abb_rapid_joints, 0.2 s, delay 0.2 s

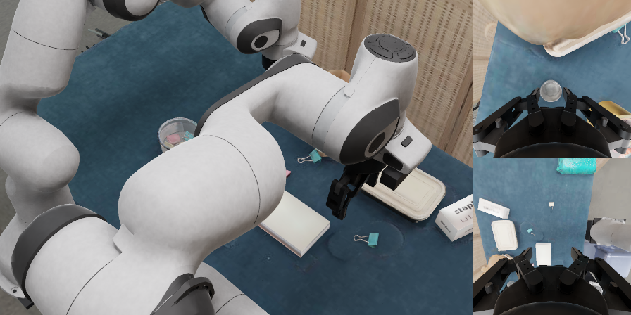R joints 1 -40 1 -153 0 112 45, 330 -244 304, -2 -2 -100, -100 -3 2, 85. L joints 6 36 -12 -108 11 143 7, 627 182 33, 0 -1 -100, -91 -42 1, 52. Camera -255 -526 1178, 45 43 -78, 69 -72 0
T_ROB_R: MoveAbsJ [0.9,-40.2,1.0,-152.8,-0.4,111.6,44.8], vmax, fine, tool0;
T_ROB_R: g_MoveTo 84.9;
T_ROB_L: MoveAbsJ [5.5,36.2,-11.9,-108.2,11.2,142.9,6.7], vmax, fine, tool0;
T_ROB_L: g_MoveTo 51.6;

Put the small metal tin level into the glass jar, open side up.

T_ROB_L: MoveAbsJ [5.3,36.0,-11.6,-108.9,11.5,143.7,6.4], vmax, fine, tool0;
T_ROB_L: g_MoveTo 6.4;
